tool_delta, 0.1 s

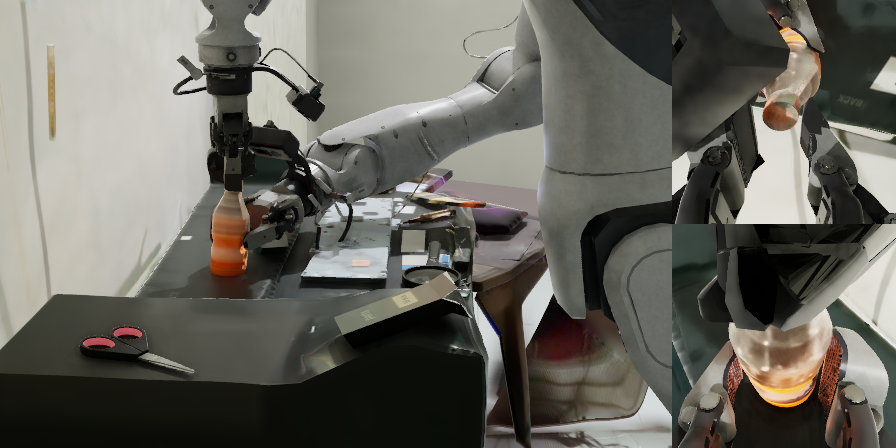R -136 413 1259, -57 18 -80, -81 0 58, 52. L -132 335 1266, 0 100 1, 20 1 -98, 24. Camera 511, 0 30 95, 100 0 0

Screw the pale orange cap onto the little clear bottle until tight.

R500500500500500500482 L500500500500500508489
